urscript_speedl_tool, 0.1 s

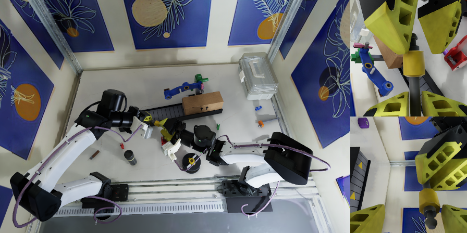R -73 718 397, -88 4 47, -1 -100 6, 54. L -125 697 418, 69 64 33, -33 69 -65, 10. Camera 941, -3 85 53, 100 3 0

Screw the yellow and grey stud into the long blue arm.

speedl(in_tool([-0.001, -0.002, 0.027, -0.04, 0.00, 0.02]), a=5) # right
rq_move(106) # right
speedl(in_tool([0.000, 0.000, 0.000, 0.00, 0.00, 0.00]), a=5) # left
rq_move(255) # left
